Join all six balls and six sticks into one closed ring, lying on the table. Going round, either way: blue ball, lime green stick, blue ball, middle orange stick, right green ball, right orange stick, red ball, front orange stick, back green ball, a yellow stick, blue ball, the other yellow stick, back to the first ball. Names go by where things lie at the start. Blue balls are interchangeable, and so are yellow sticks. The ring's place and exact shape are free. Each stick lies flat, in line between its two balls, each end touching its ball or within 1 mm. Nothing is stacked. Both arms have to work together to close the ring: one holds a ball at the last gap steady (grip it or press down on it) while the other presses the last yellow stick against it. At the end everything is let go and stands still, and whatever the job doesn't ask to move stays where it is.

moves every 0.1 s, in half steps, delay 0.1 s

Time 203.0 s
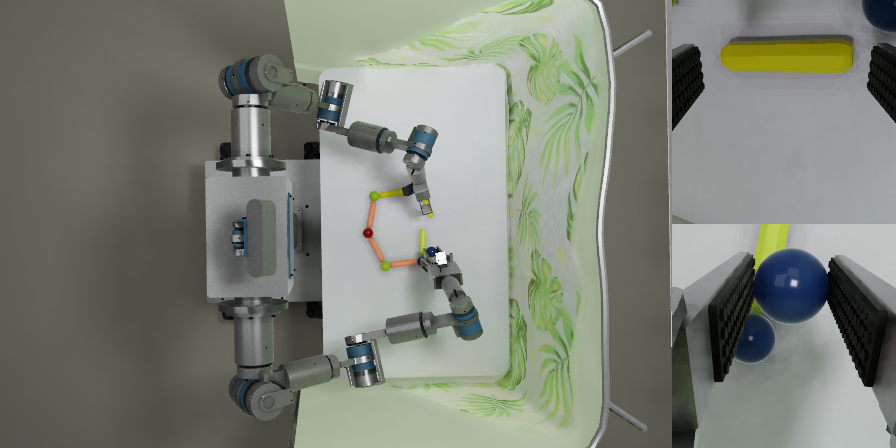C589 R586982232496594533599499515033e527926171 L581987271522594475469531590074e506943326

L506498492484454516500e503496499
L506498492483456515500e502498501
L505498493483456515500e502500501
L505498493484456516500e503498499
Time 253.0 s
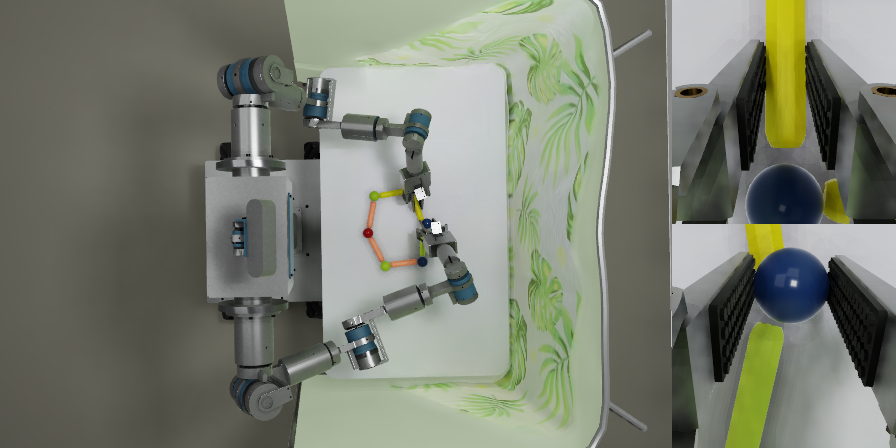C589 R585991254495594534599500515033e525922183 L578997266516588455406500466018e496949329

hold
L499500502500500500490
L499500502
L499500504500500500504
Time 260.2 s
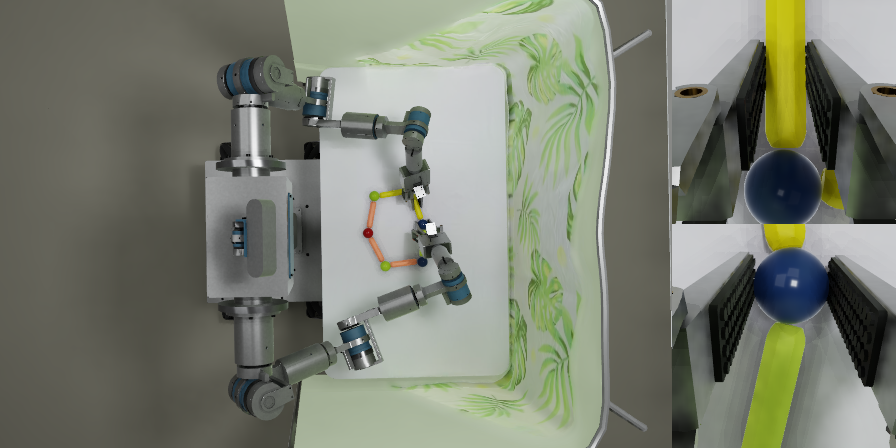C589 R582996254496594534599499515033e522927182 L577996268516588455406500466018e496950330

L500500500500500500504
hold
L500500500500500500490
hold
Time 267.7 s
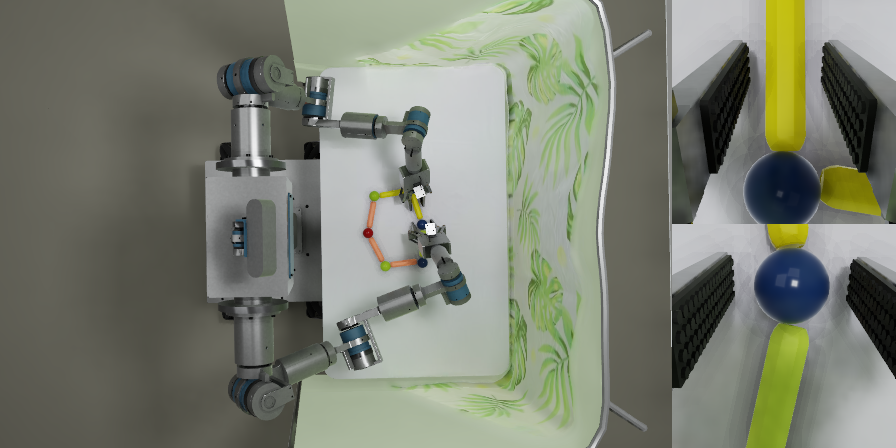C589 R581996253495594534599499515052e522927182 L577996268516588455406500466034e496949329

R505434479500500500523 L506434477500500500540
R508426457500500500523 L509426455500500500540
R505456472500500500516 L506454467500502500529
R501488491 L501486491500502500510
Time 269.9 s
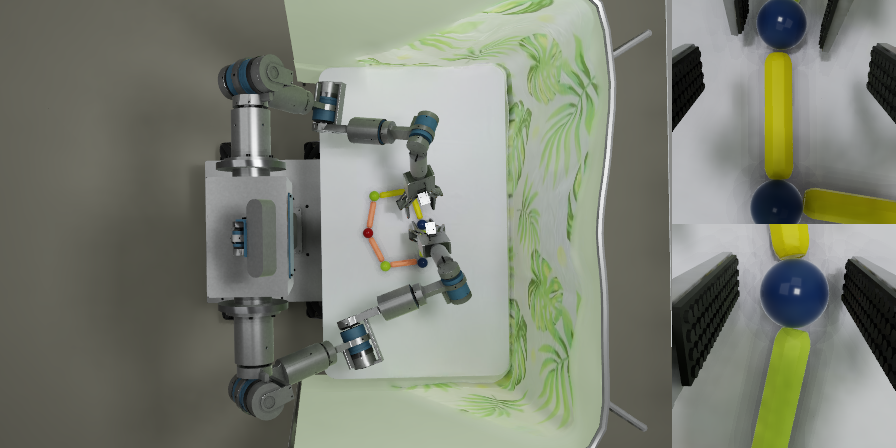C589 R581994254496594534599499515048e522927182 L578982262516588454406499467073e503945325

R499512502
R500506500500500500477
R500502500502500501477
R500500500500500500485
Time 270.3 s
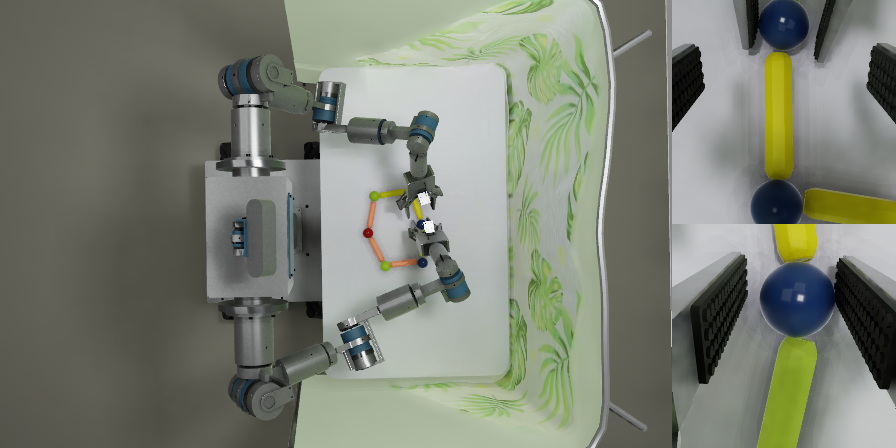C589 R580996255495594534599499515037e522927182 L578982262516588454406499467073e503945325

R500500500500500500493
R500500500500500500493
R500500500500500500493
R502492501
R503484502
R509474504
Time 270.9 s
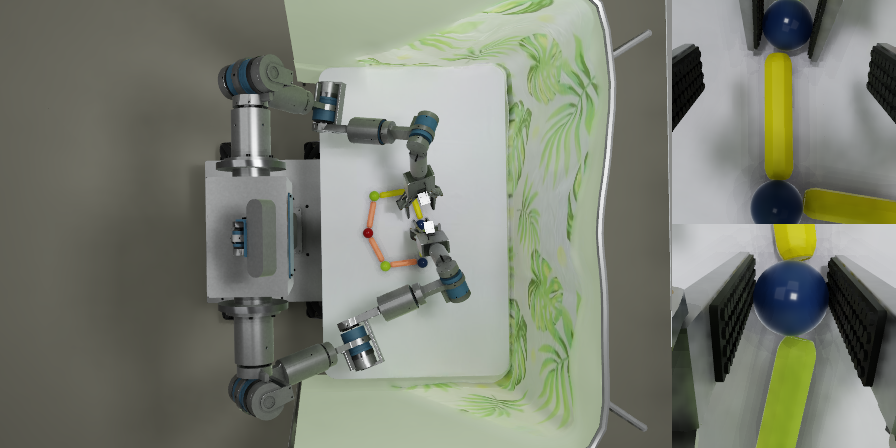C589 R581996254495594534599499515033e523926182 L578982262516588454406499467073e503945325

R518468505
R525480505
R527496504
R525500503
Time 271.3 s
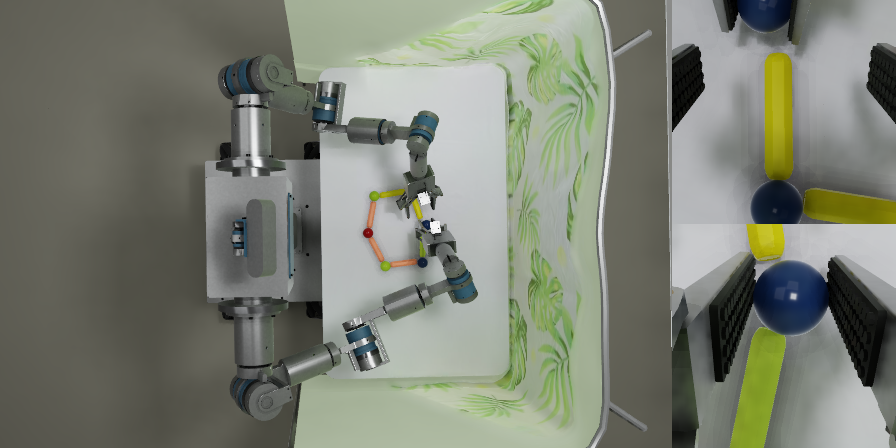C589 R585992254495594533599500515033e526921183 L578982262516588454406499467073e503945325

R522498503
R522498503
R519500504
R518500503
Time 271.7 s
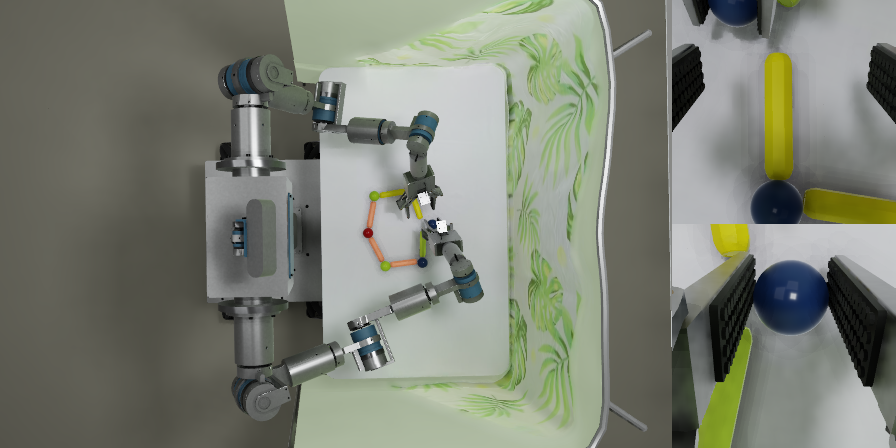C589 R590992255495594533599500515033e529916184 L578982262516588454406499467073e503945325

R515500503
R513498502
R510498502
R508500503
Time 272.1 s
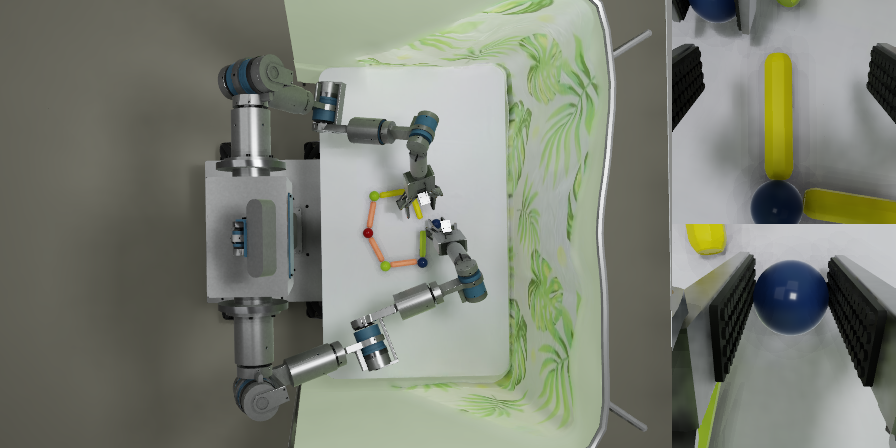C589 R592992255495594533599500515033e531913185 L578982262516588454406499467073e503945325

R506502502
R504506501
R504506501
R506506502
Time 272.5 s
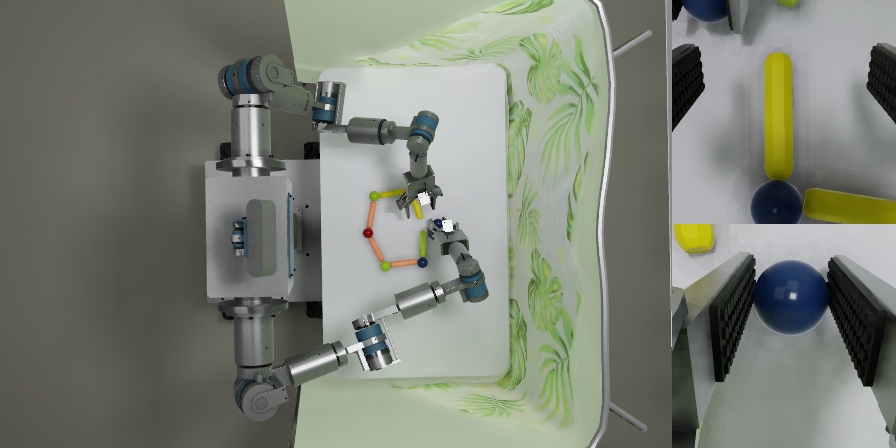C589 R593993255495594533599500515033e531911185 L578982262516588454406499467073e503945325

R506504502
R503504502
R503504502
R502504501
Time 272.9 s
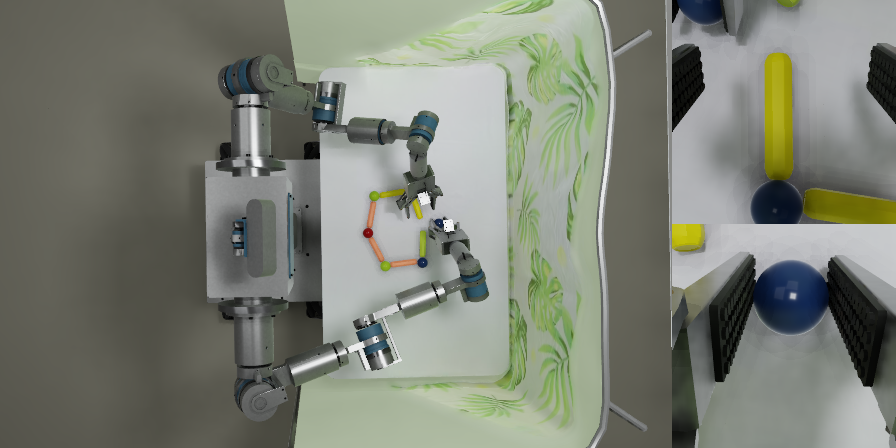C589 R594994256495594533599500515033e532909186 L578982262516588454406499467073e503945325

R502502501
R504502501
R504504501
R502504501
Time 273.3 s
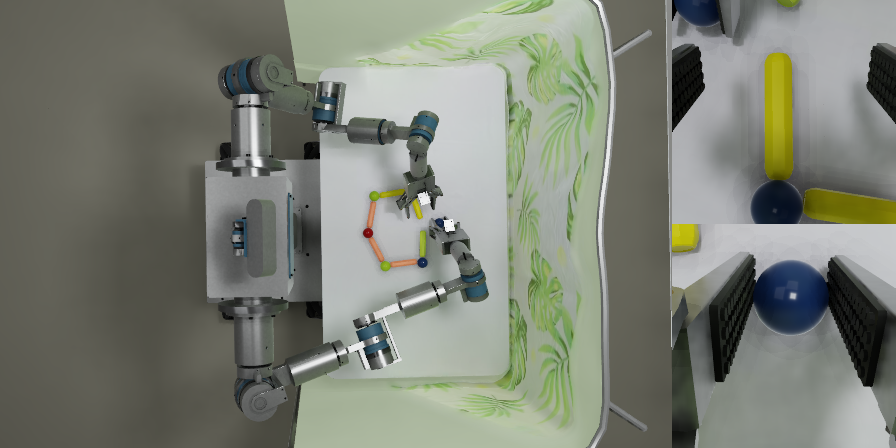C589 R595995256495594534599500515033e532908187 L578982262516588454406499467073e503945325

R502504501
hold
R502504501
R502504501
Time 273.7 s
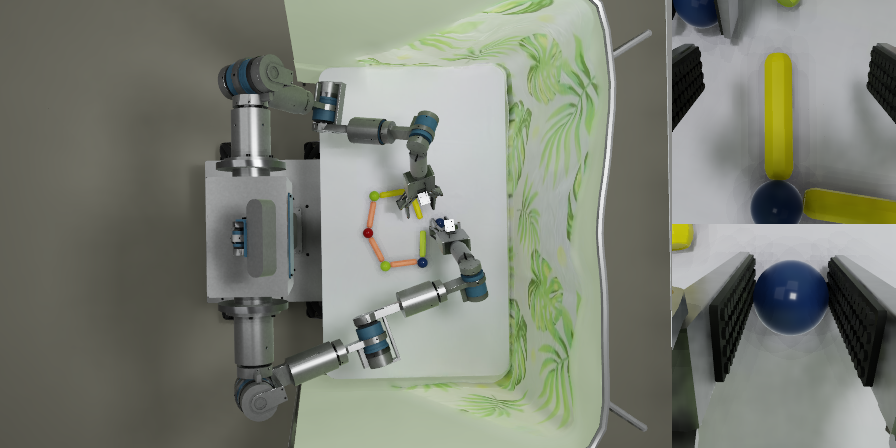C589 R595996256495594534599500515033e532907188 L578982262516588454406499467073e503945325

R499504502
hold
hold
hold
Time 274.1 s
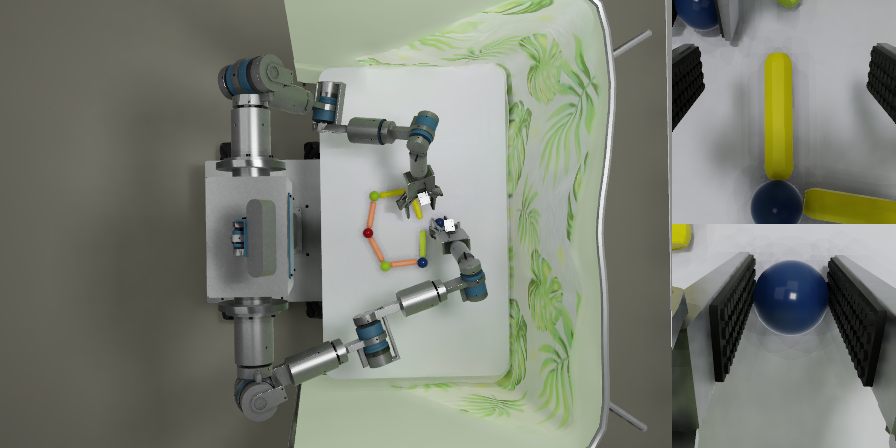C589 R595996256495594534599500515033e532907188 L578982262516588454406499467073e503945325

hold
hold
hold
R500502500
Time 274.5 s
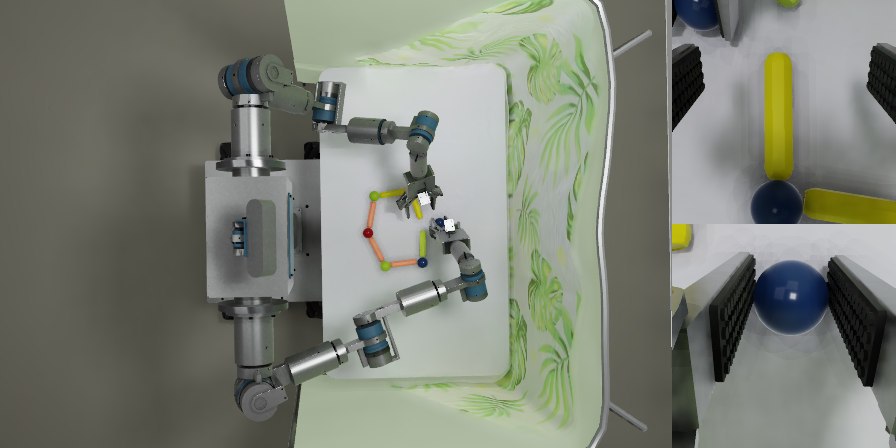C589 R595996256495594534599500515033e532907188 L578982262516588454406499467073e503945325

R500504500
R500502500500500500521
R501502498500500500521
R500502500500500500516
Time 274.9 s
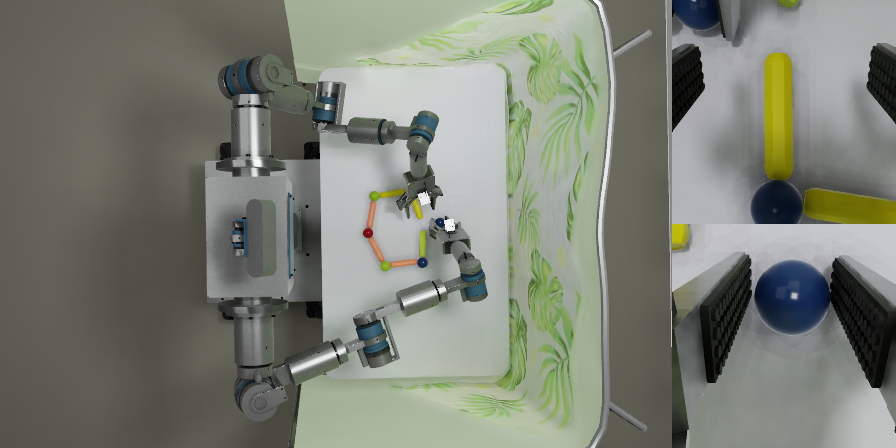C589 R595996256495594534599499515050e532906188 L578982262516588454406499467073e503945325

hold
hold
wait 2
R500478500
R500454500
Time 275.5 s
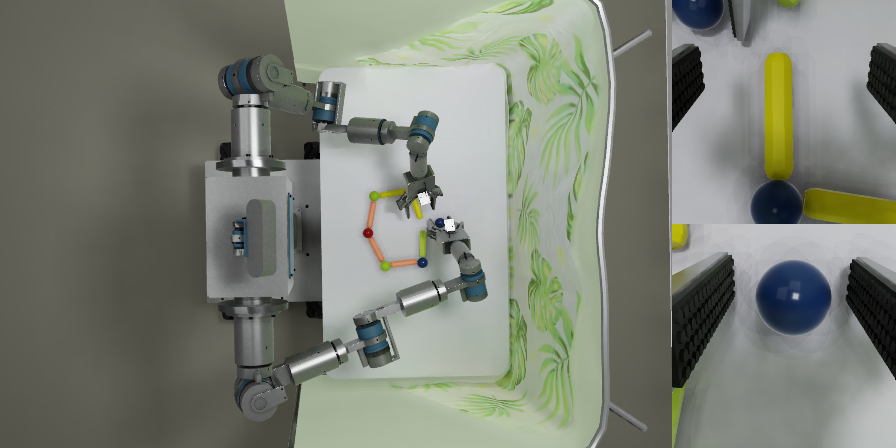C589 R595996256495594534599500515052e532906188 L578982262516588454406499467073e503945325

R500442500500500500537
R500438500500500500537
R502462501500500500525
R500490500500500500507
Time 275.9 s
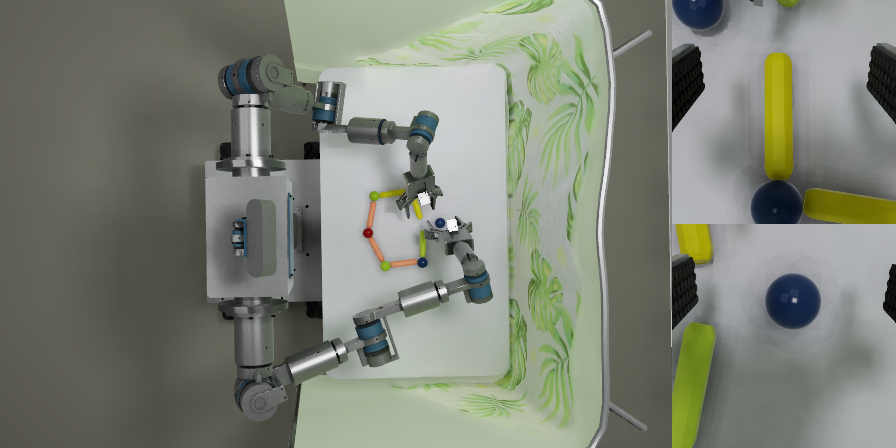C589 R595985256496594534599499515084e531906189 L578982262516588454406499467073e503945325

hold
hold
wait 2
R502500497e500500500
R507500493500506500500e499506497
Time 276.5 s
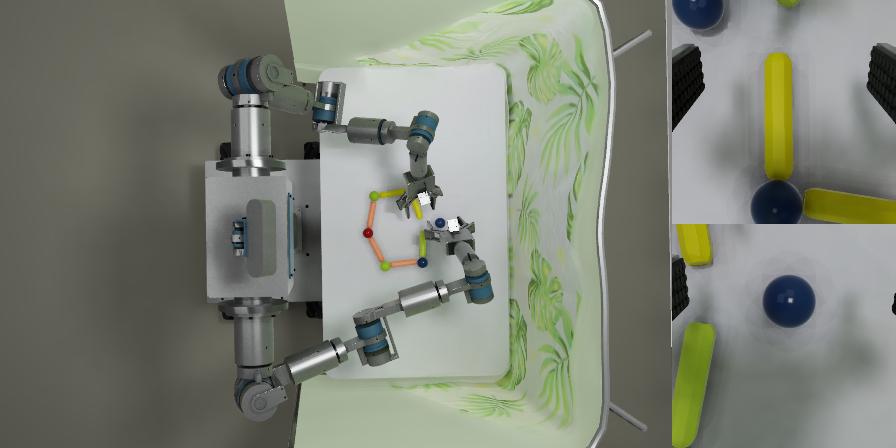C589 R596984256496594534599499515087e531906189 L578982262516588454406499467073e503945325

R513502485497516501500e497514493
R517504475496522499500e494522491
R521506466496528499500e492530487
R520506460494532501500e491532484
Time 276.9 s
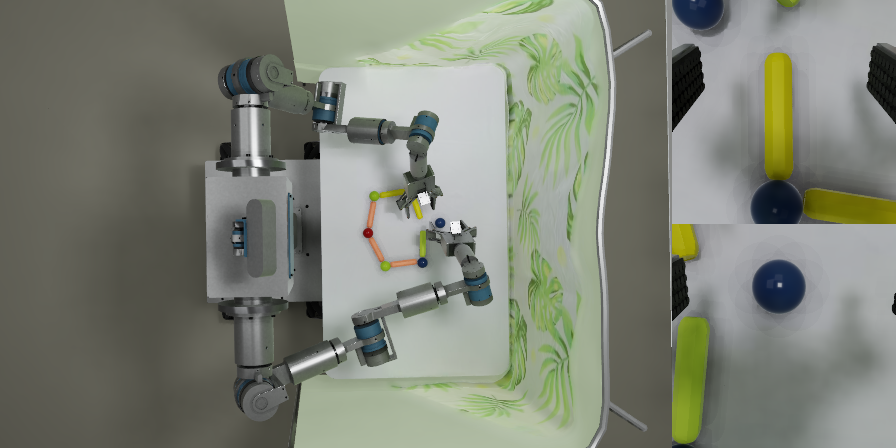C589 R599984252501595532600500499087e530910188 L578982262516588454406499467073e503945325

R521506456494536501500e488536482
R518506454496540499500e485544480
R510508454496542499500e480550476
R503508453496542499500e478548475
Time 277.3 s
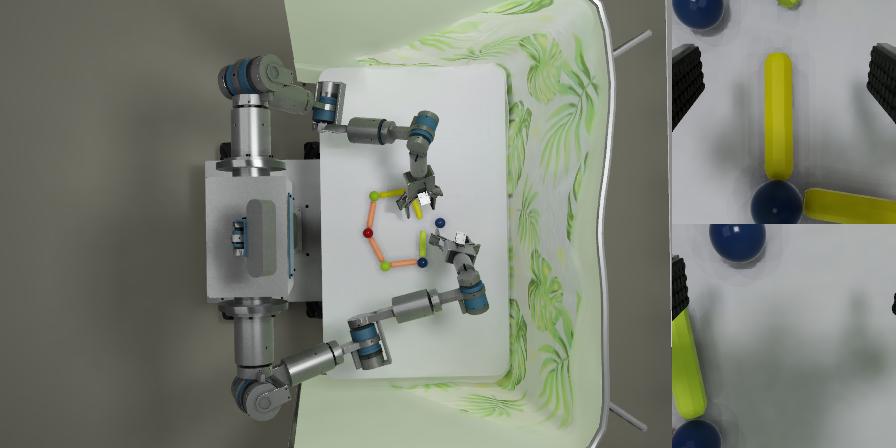C589 R603985243510596527595499469087e527918184 L578982262516588454406499467073e503945325

R496506456497542498500e477550474
R489506460498542496500e472552473
R482508463499542497500e471550472
R473508469499540497500e469546474
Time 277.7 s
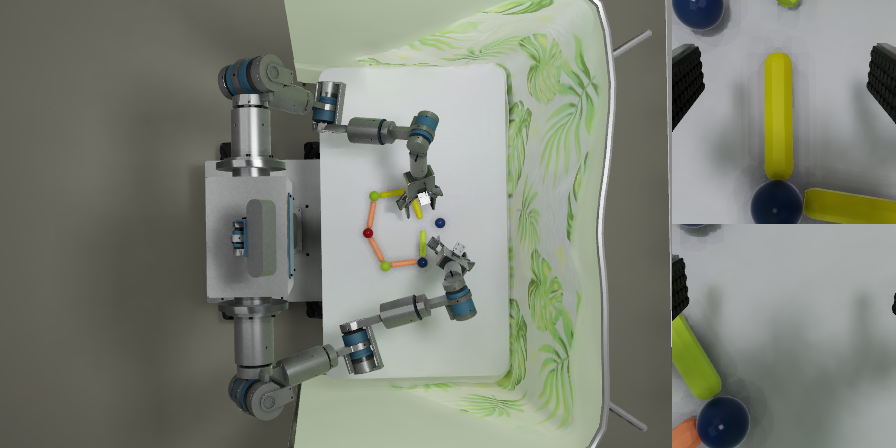C589 R601986234519596522580498440087e522928178 L578982262516588454406499467073e503945325

R467508474499536497500e469544474
R460508480501534498500e467542474
R455508484502532497500e467540474
R452508489502528497500e467538474
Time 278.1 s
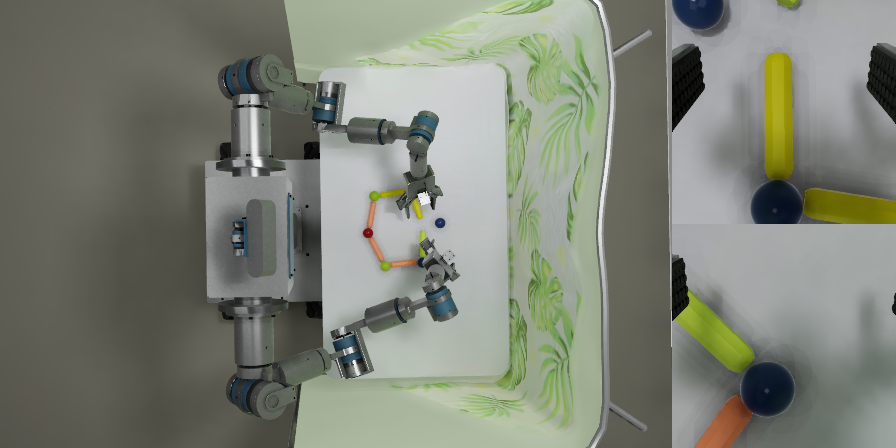C589 R595987230526595517563497422087e516936174 L578982262516588454406499467073e503945325

R451508490504524498500e468532476
R453506494504520498500e470528479
R459506496503516499500e475522483
R465504498503514499500e480516486
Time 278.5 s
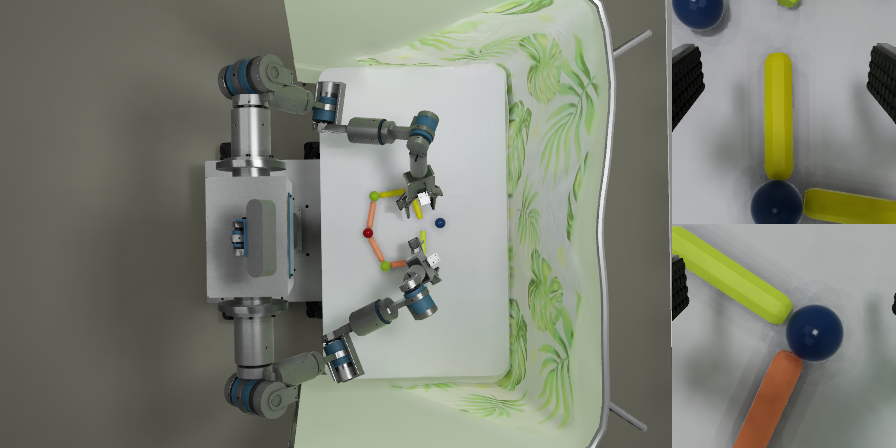C589 R584988229530594515547499412087e510943169 L578982262516588454406499467073e503945325

R474504499503510499500e484514489
R484502499e490508493
R493502500e495504497
hold
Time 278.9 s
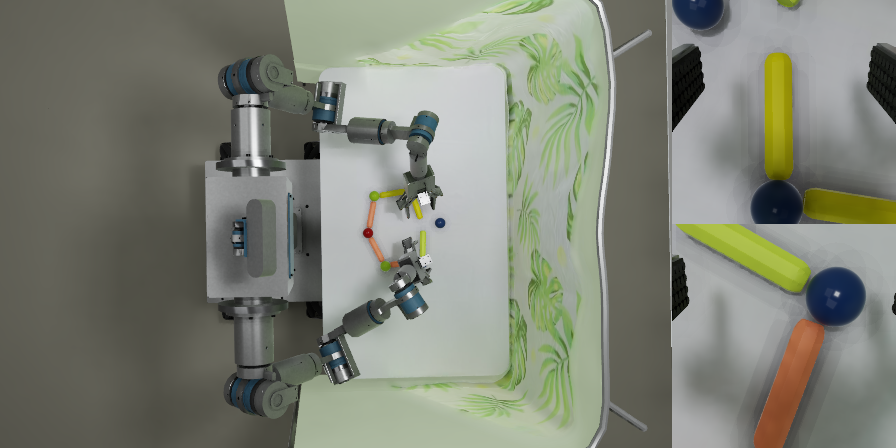C589 R580988228531594515543500410087e507945167 L578982262516588454406499467073e503945325

hold
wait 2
R502510497
R503518495
R505520493
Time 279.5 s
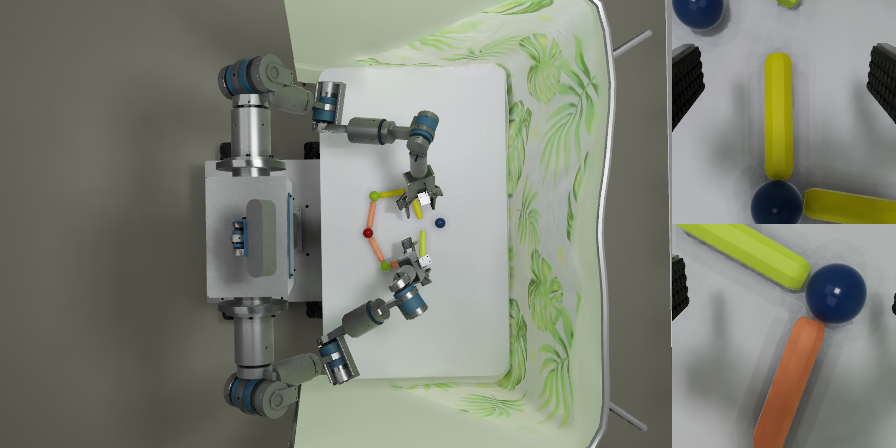C589 R581990228531594515543500410087e507945167 L578982262516588454406499467073e503945325

R503520495
R503518495
R503516495
R502514494
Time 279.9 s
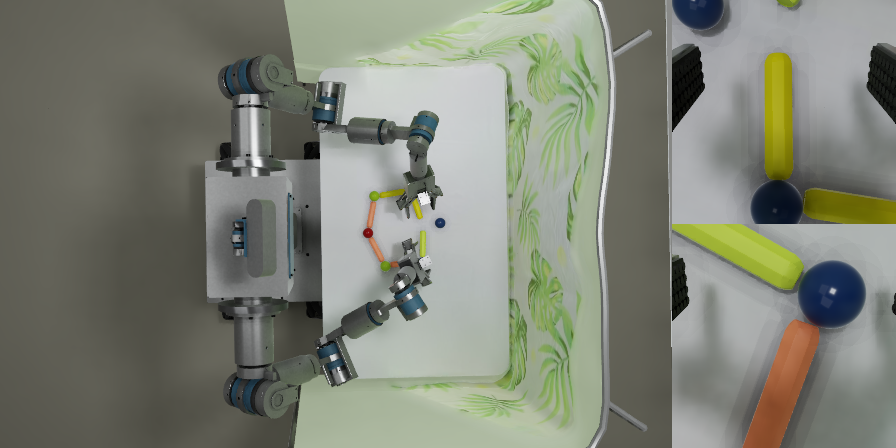C589 R582994227531594515543500410087e506946166 L578982262516588454406499467073e503945325

R499508497
R500506500
R501510498
R501512498
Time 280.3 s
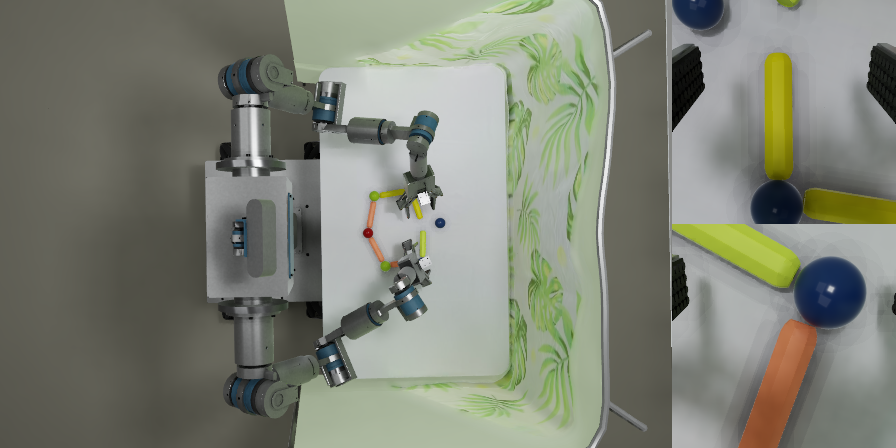C589 R582996227531594515543500410087e505947165 L578982262516588454406499467073e503945325

R500510500
R500508500
R500508500
R500508500
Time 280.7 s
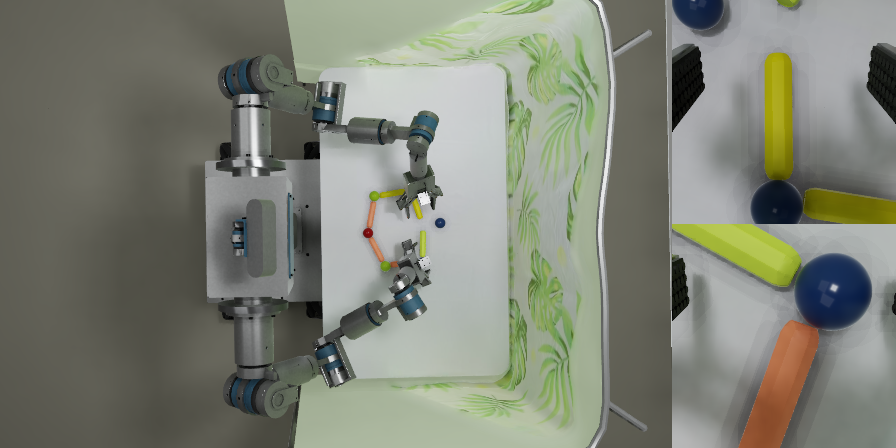C589 R582997227531594515543500410087e504947165 L578982262516588454406499467073e503945325

R500506500
R501506498
R501504498
R499504502
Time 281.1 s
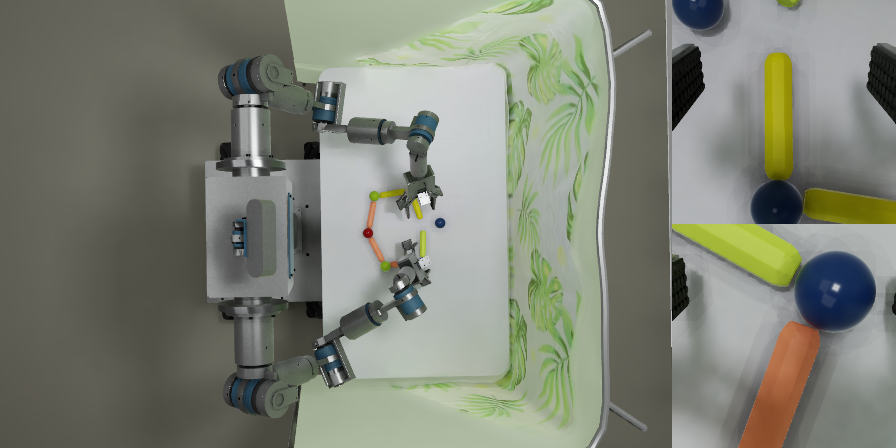C589 R582998227531594515543500410087e504948164 L578982262516588454406499467073e503945325

R498504503
R499502504
R501502503
R501502503
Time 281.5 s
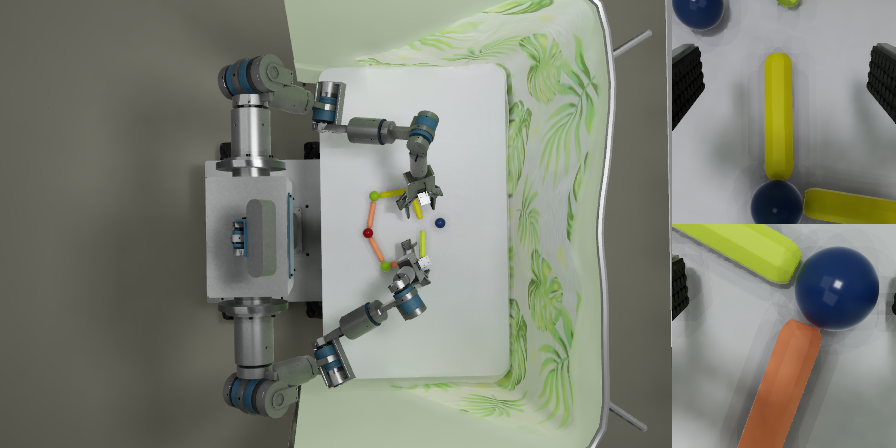C589 R582999227531594515543500410087e503948164 L578982262516588454406499467073e503945325

R499502504
R499502504
R499500504
R499500504
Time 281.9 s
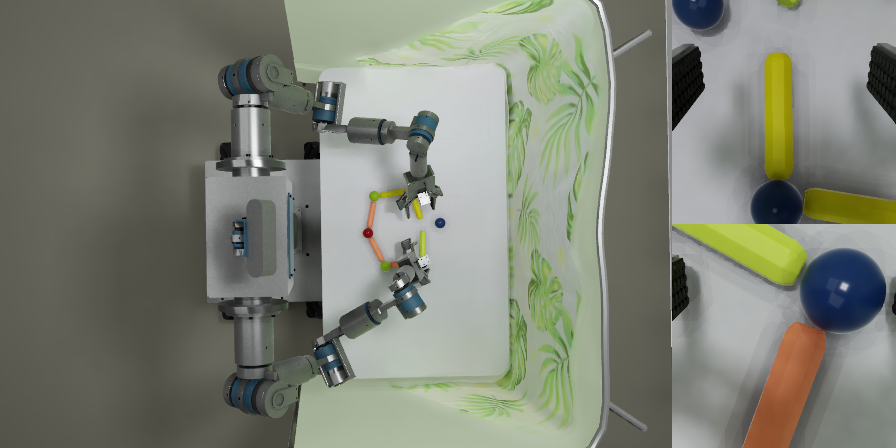C589 R581999227531594515543500410087e503948165 L578982262516588454406499467073e503945325

hold
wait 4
R501500503
R499500504
hold
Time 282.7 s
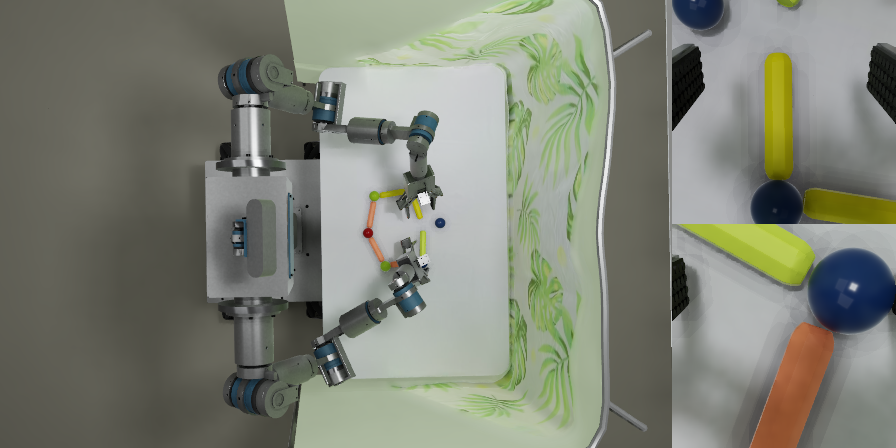C589 R581999228531594515543500410087e503948165 L578982262516588454406499467073e503945325

R499500504
R499500504
hold
R499500504
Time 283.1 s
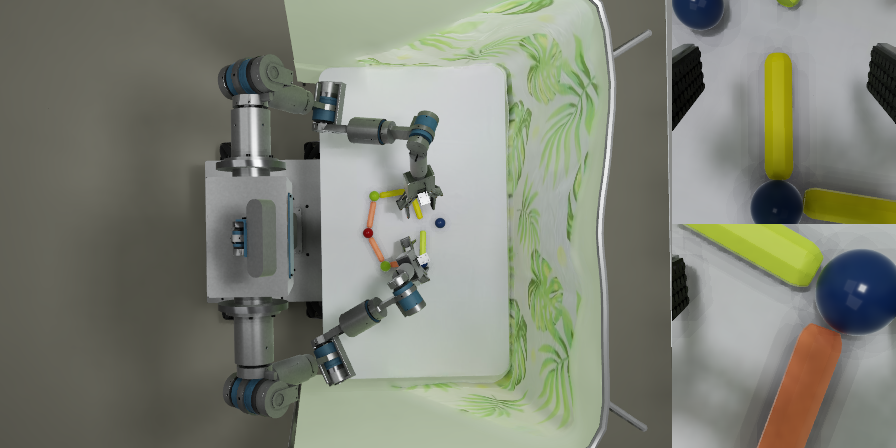C589 R581999229531594515543500410087e503948166 L578982262516588454406499467073e503945325

R499500504
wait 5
R499500502
R498500503
hold
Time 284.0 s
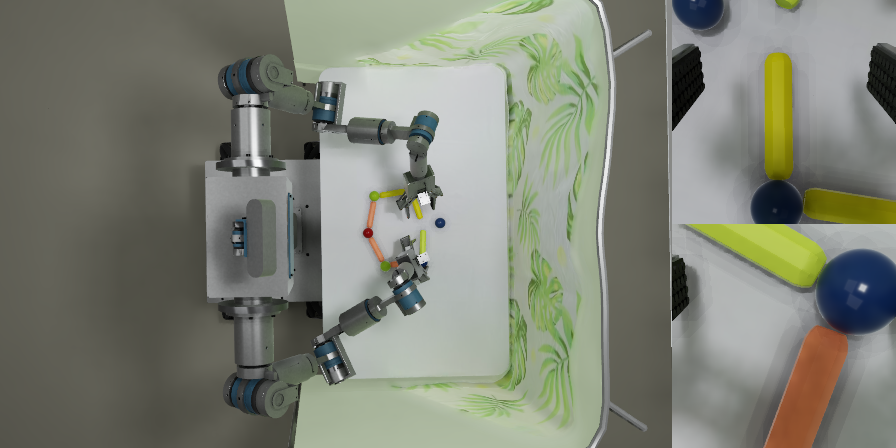C589 R581999230531594515543500410087e503947166 L578982262516588454406499467073e503945325

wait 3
R502500497
R505498493
R506498492
R506498492
R503478495
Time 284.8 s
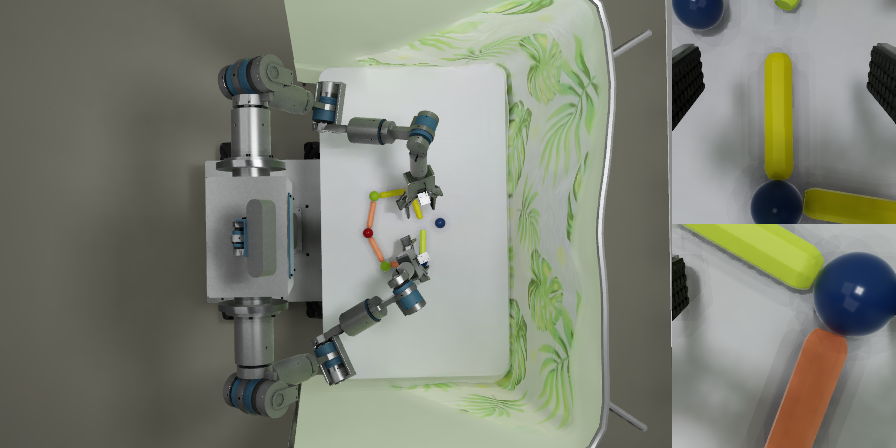C589 R581999229531594515543500410087e504947166 L578982262516588454406499467073e503945325

R501456498
R502440501501500498488
R502436501500500500488
R501462503500500500491
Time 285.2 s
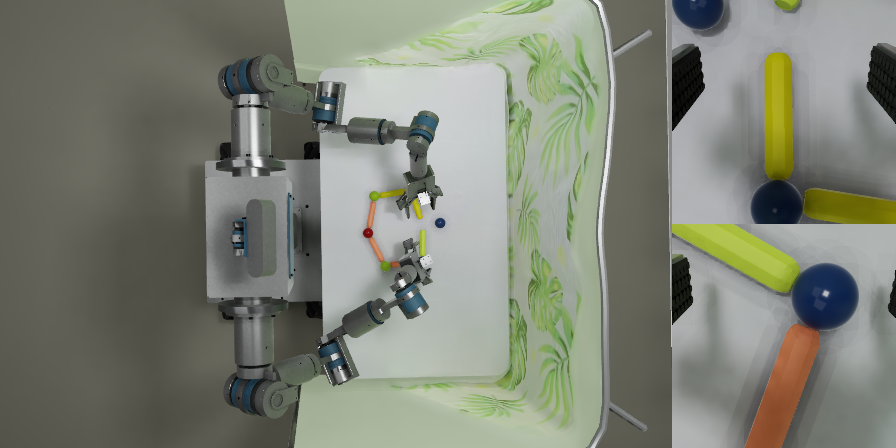C589 R582989228531594514543500410076e507945167 L578982262516588454406499467073e503945325

R502488501
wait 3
R503498499e502498501
R515496496e504496505
R530492492498496499500e509490511
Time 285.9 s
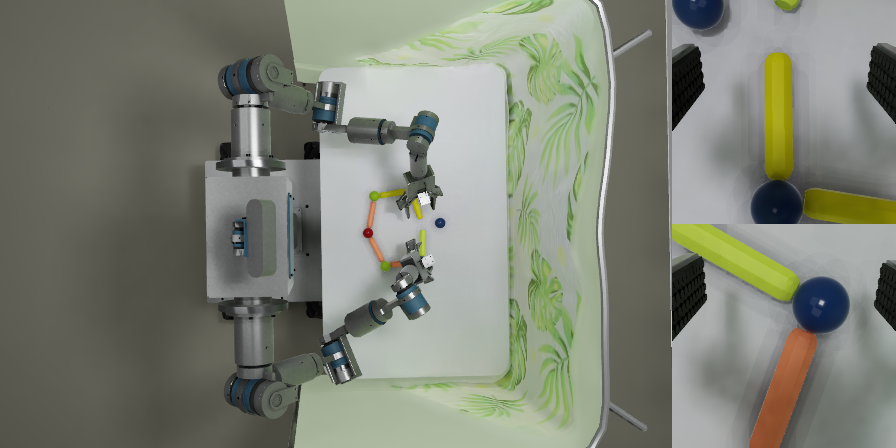C589 R583987228531594515543500410075e509943168 L578982262516588454406499467073e503945325

R544488489497492498500e514486515
R552486488497492498500e519480518
R559484485498490499500e521476522
R560484483497486501500e525472524
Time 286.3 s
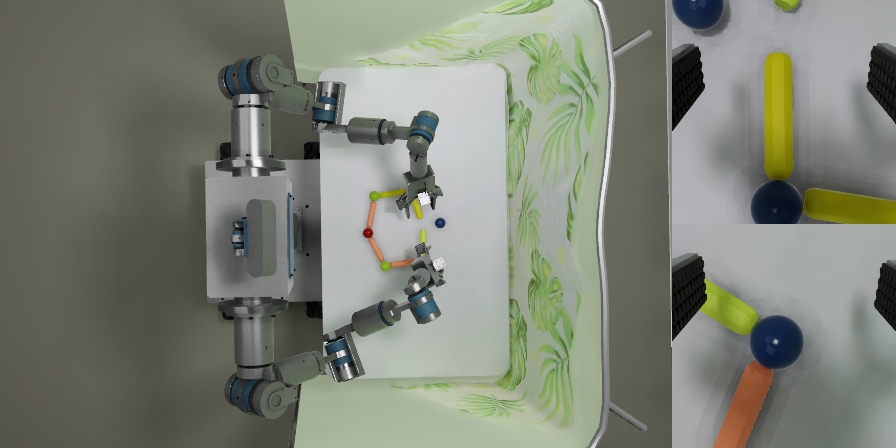C589 R592985225532594514548497412075e512940171 L578982262516588454406499467073e503945325

R560486483496482502500e527466528
R557490488496480502500e527464531
R551494494496476502500e526462530
R542498500498472503500e526458530
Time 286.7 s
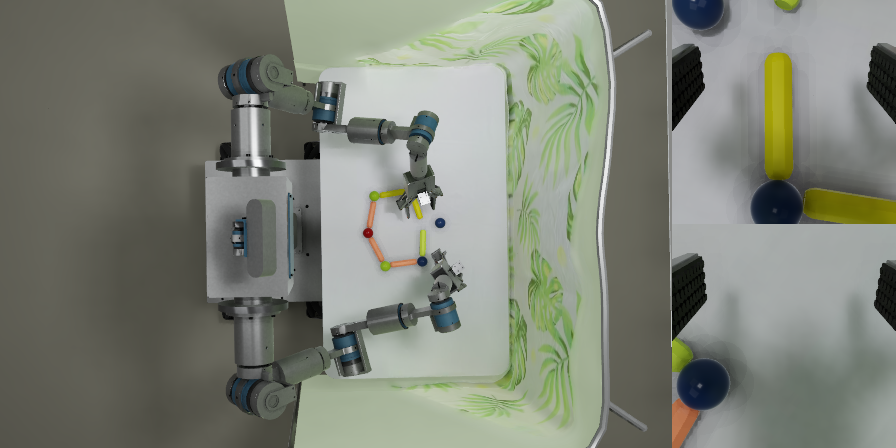C589 R605983222527595516563495423075e518932178 L578982262516588454406499467073e503945325

R530500509499468504500e526456530
R520502521498464506500e524454532
R510506531500460507500e523452530
R499506540501456506500e519454528
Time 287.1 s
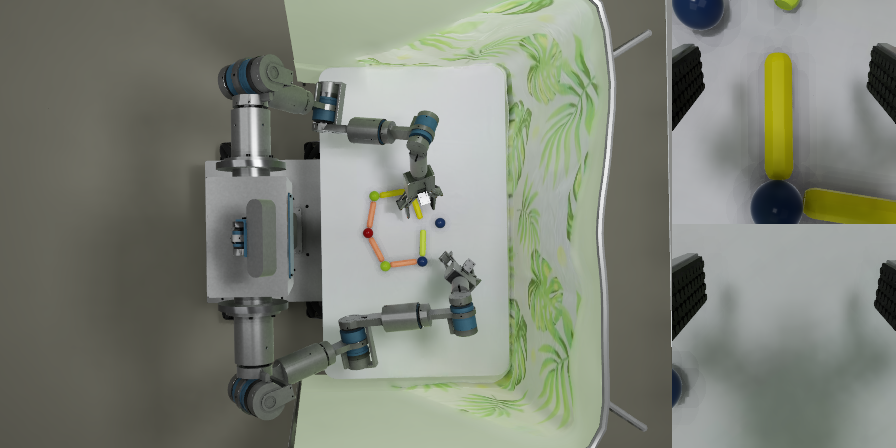C589 R610984225518596521582497443075e523923184 L578982262516588454406499467073e503945325

R487506550502454504500e515456527
R480506557505454503500e513458526
R474504562505454503500e511458522
R468500563506454502500e510460521
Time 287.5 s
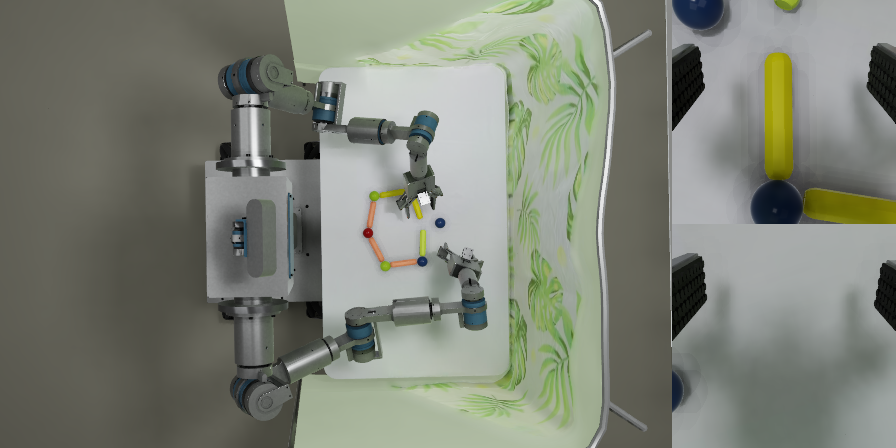C589 R607986235509596527596500471075e526915189 L578982262516588454406499467073e503945325

R465498564507456500500e506464519
R463498560506460499500e506468516
R466494552506466499500e505472513
R472494544504472501500e506474509
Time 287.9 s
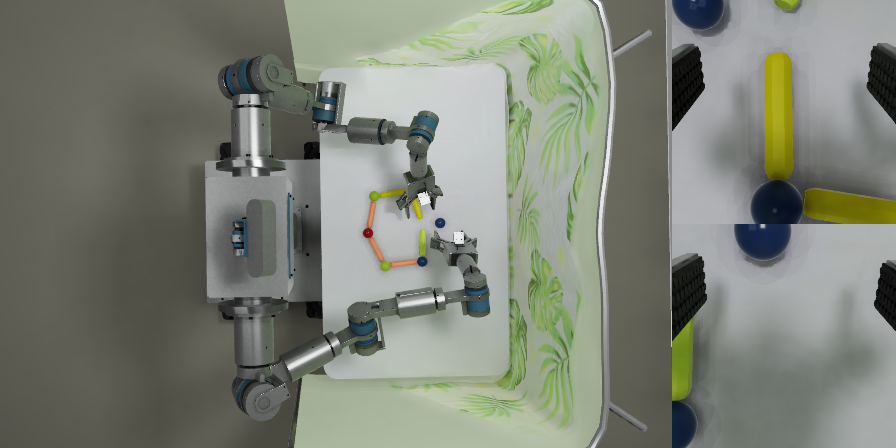C589 R599985249498595533600500505075e528907193 L578982262516588454406499467073e503945325

R478496531503480499500e505480506
R489496516501488498500e501492506
R495500507e502496501
hold
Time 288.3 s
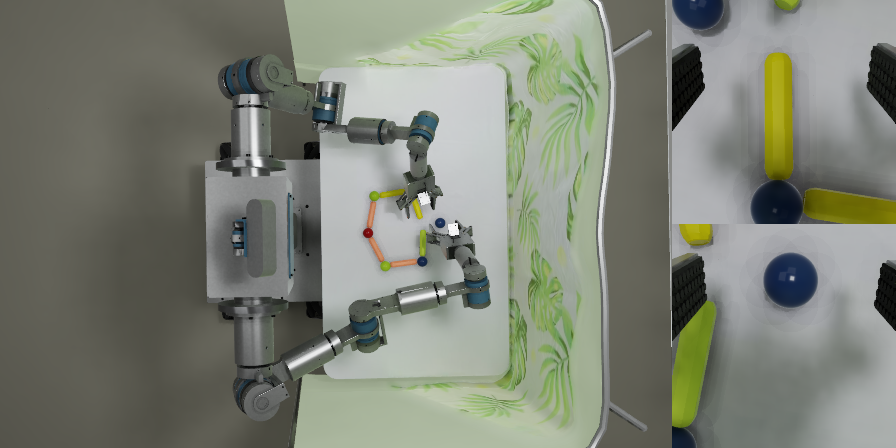C589 R595985253495594533599500515075e528905194 L578982262516588454406499467073e503945325

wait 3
Le498500499
L498502499502506497500e501500498
L495504497505514496500e506496499
L495504494506520495500e510494500
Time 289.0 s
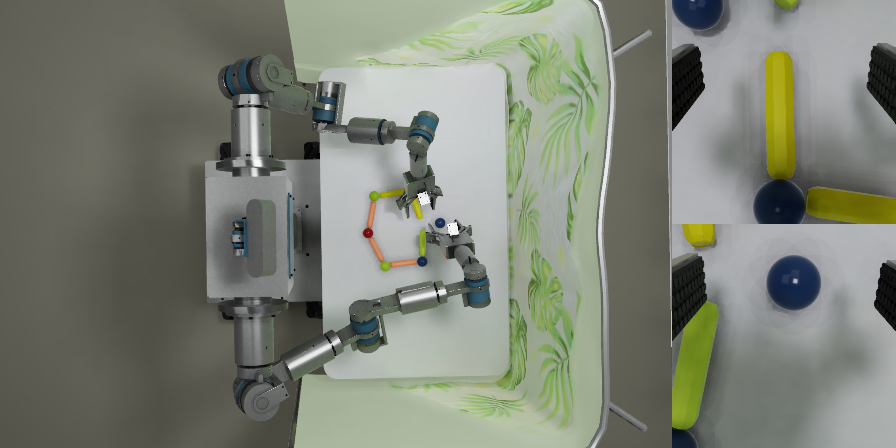C589 R595985253495594533599500515075e528904194 L577983262515588455404501471073e503945325

L495504494507526493500e513492499
L493504495508532491500e516490499
L493506495511536491500e517488497
L491506496512540489500e519486496
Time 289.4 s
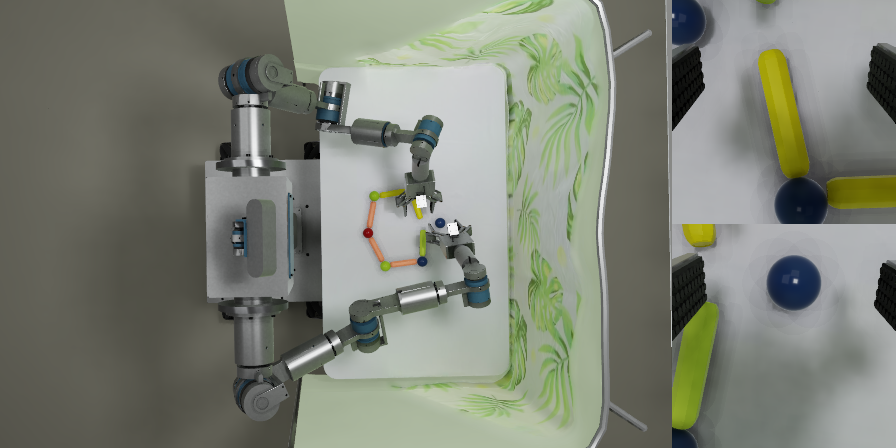C589 R595985253495594533599500515075e528904194 L576984261510590458401509495073e506943325

L490506498514546487500e521484498
L490508500515548489500e522482496
L492508502514550490500e525480495
L492506504514552490500e525480495
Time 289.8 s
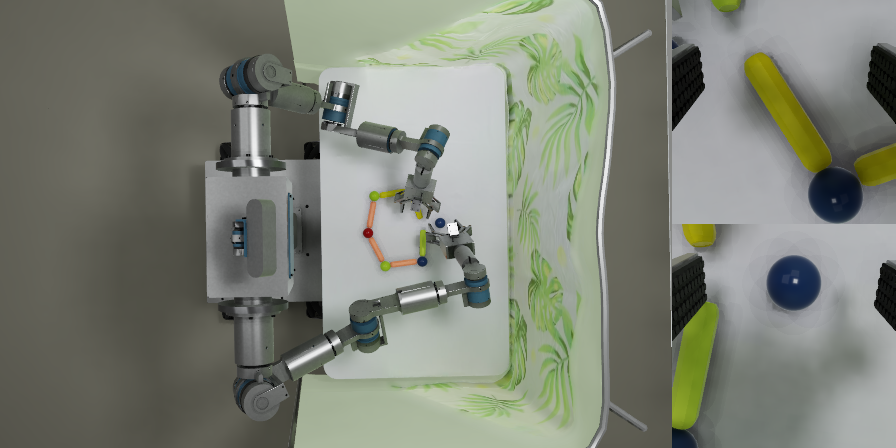C589 R595985253495594533599500515075e528904194 L574986261504594465407516532073e511939324

L493506510514554490500e524480497
L494506513514556490500e524478497
L495504514513554492500e524478497
L496504517515554493500e525476495
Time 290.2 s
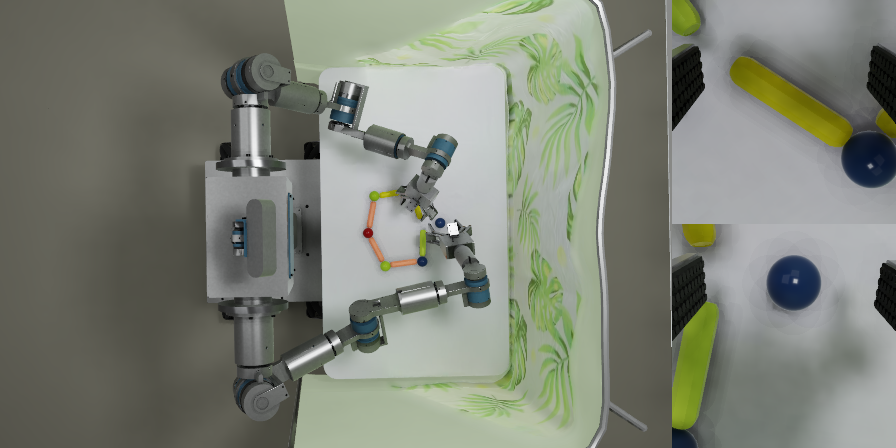C589 R595985253495594533599500515075e528904194 L572987263499596473426517565073e515936324

L496504519513554495500e525476495
L498502520512552496500e522476496
L498500523512548496500e521478498
L500498524511546498500e519478496
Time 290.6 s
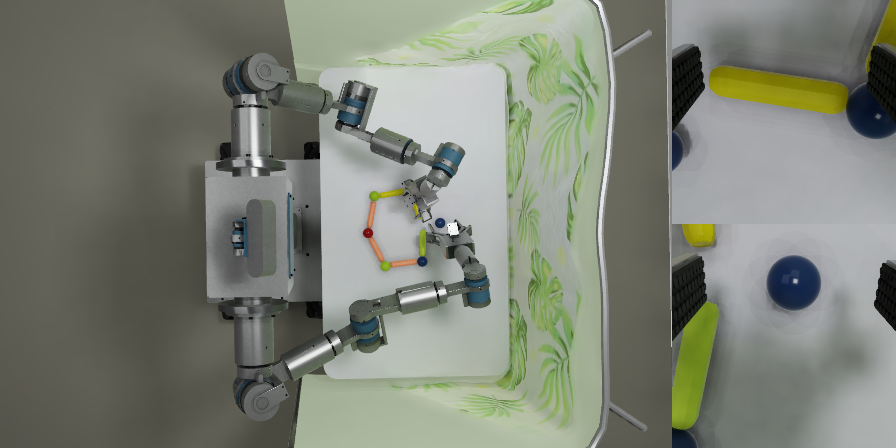C589 R595985253495594533599500515075e528904194 L571988268494599486463511592073e521930323

L502498526510544500500e519478496
L503498524510540500500e517480497
L502498521509534501500e515482496
L502496518508530503500e514482497
